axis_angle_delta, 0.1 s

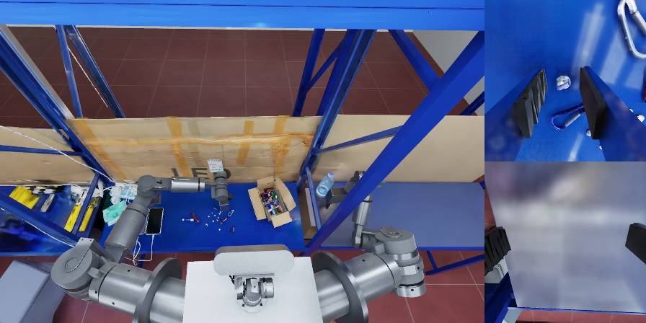R 408 -523 75, -2 1 -100, 2 -100 -1, 96. L 466 101 20, 0 0 -100, -98 -17 0, 27. Camera -128 36 1299, 57 -4 -82, -4 -100 1

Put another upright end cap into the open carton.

left position: 0.0 0.0 -0.5; rotation: 0.72 0.57 0.39 0.1; gripper: 2.7
